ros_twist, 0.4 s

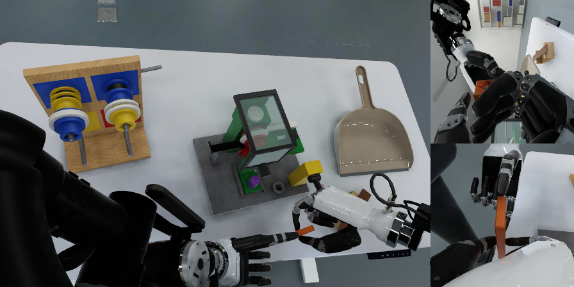R 215 -72 184, -27 76 -59, 95 31 -4, 9, tips -33 104 193, -38 142 212, -44 110 161, -64 116 153, -85 122 146. L 203 -38 189, 37 -93 0, 0 0 -100, 90, tips 37 83 190, 38 201 199, 46 120 151, 68 124 144, 89 128 137. Camera 146 195 762, 39 -19 -90, -7 -98 18

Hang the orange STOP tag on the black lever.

right_twist: {linear: {x: 0.000, y: 0.000, z: 0.000}, angular: {x: 0.00, y: 0.00, z: 0.00}}
right_gripper: {position: 0.000}
right_thumb: {thumb_x: 0.000, thumb_y: 0.000, thumb_z: 0.000}
right_index: {index_x: 0.000, index_y: 0.000, index_z: 0.000}
right_middle: {middle_x: 0.000, middle_y: 0.000, middle_z: 0.000}
right_ring: {ring_x: 0.000, ring_y: 0.000, ring_z: 0.000}
right_little: {little_x: 0.000, little_y: 0.000, little_z: 0.000}
left_twist: {linear: {x: -0.012, y: 0.026, z: 0.000}, angular: {x: 0.00, y: 0.00, z: 0.00}}
left_gripper: {position: 0.095}
left_thumb: {thumb_x: 0.000, thumb_y: 0.000, thumb_z: 0.000}
left_index: {index_x: 0.000, index_y: 0.000, index_z: 0.000}
left_middle: {middle_x: 0.000, middle_y: 0.000, middle_z: 0.000}
left_ring: {ring_x: 0.000, ring_y: 0.000, ring_z: 0.000}
left_little: {little_x: 0.000, little_y: 0.000, little_z: 0.000}
